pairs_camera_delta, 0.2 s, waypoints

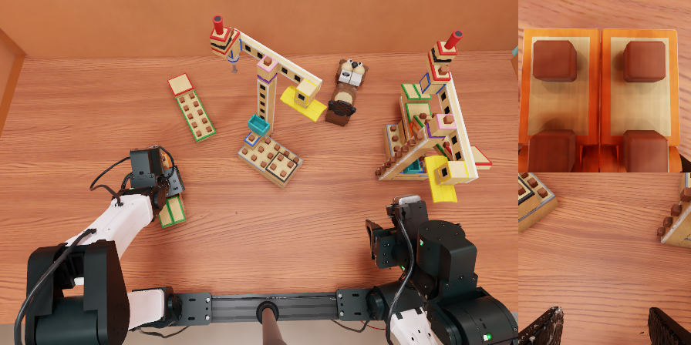R 253 104 611, -11 -39 92, 98 -17 5, 49. L -261 20 819, -16 -15 98, 95 -31 10, 63. Camera 796, 0 -34 -94

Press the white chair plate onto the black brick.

R: position x=+0 y=+0 z=+0 rotation rx=+0.0 ry=+0.0 rz=+0.1 grip=+1 | L: position x=-1 y=-11 z=-10 rotation rx=+1.9 ry=-0.3 rz=-0.3 grip=-40
